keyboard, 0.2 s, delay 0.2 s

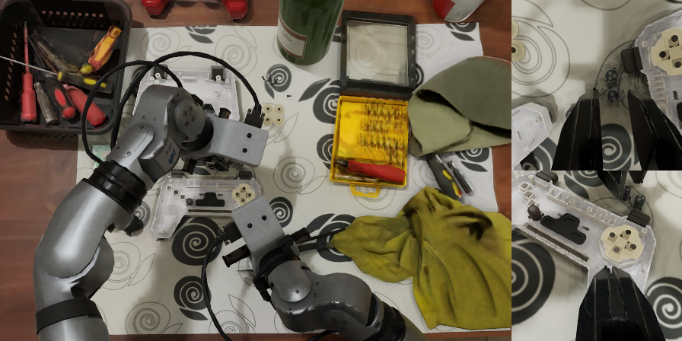R -12 796 96, -37 66 65, 87 1 49, 0. L -38 792 177, 38 92 -12, -28 -1 -96, 21. Camera 812, 0 98 20, 100 0 0

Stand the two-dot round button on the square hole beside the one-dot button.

L> w1
